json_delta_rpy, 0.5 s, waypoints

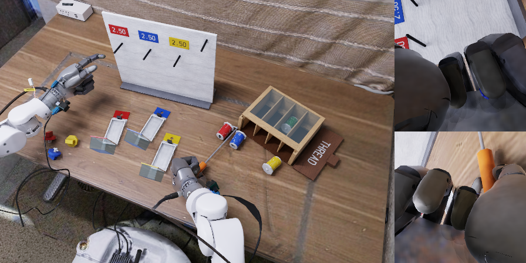R 482 -187 24, 66 -21 -72, -34 -94 -3, 18, tips -12 -153 232, -9 -175 232, 4 -138 136, 28 -137 128, 37 -151 114. L 664 208 173, 40 -90 16, 84 29 -47, 95, tips -67 117 222, -70 226 219, -24 140 125, -1 144 121, 16 150 113. Camera 84 -330 901, 52 18 -84, 33 -94 0

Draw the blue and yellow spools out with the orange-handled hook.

{"right": {"position": {"x": -12.2, "y": -29.3, "z": 1.8}, "rotation": {"roll": -1.5, "pitch": 0.7, "yaw": 0.2}, "grip": 0.00, "thumb": {"thumb_x": -0.1, "thumb_y": 0.3, "thumb_z": 0.2}, "index": {"index_x": -0.1, "index_y": -0.2, "index_z": 0.1}}}
